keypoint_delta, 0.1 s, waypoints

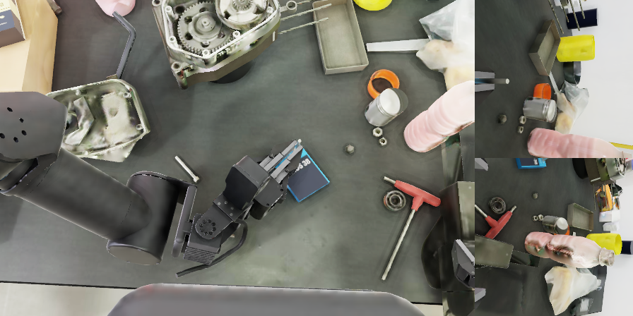R 341 635 89, -20 58 79, 97 3 23, 107. L 89 732 229, 65 28 70, 73 0 -68, 6. Camera 778, 0 96 29, 100 0 0

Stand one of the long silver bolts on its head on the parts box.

L501502501497500503506500495
